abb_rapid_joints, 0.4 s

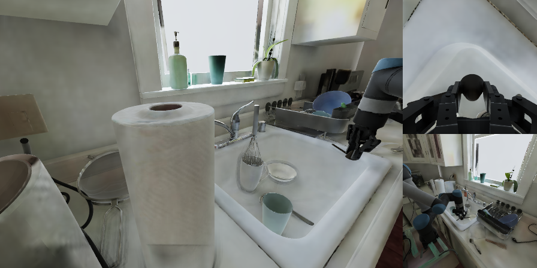R joints -225 -109 141 -126 -89 96, 315 -119 232, 6 -3 -100, -63 77 -6, 28. Camera 210 612 521, 76 -53 -38, -58 -82 -2
MoveAbsJ [-225.3,-109.4,141.5,-125.8,-88.6,95.5], vmax, fine, tool0;
g_MoveTo 27.5;

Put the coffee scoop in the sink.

MoveAbsJ [-221.0,-105.3,142.4,-130.1,-89.1,99.2], vmax, fine, tool0;
g_MoveTo 0.3;
